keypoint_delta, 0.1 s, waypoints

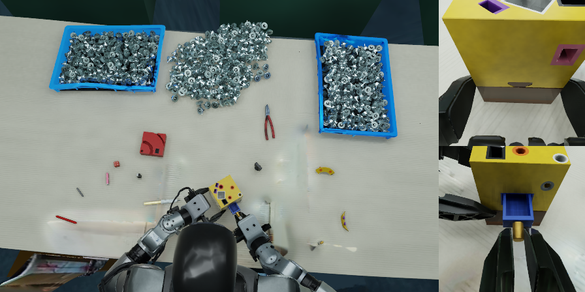R 68 1101 144, -44 51 74, 85 -1 52, 9. L -1 1123 194, 78 41 48, 52 1 -85, 72. Camera 1158, 1 95 31, 100 -1 0

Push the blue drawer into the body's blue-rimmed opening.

R497502504508497506493498497 L500500501479500533522500464
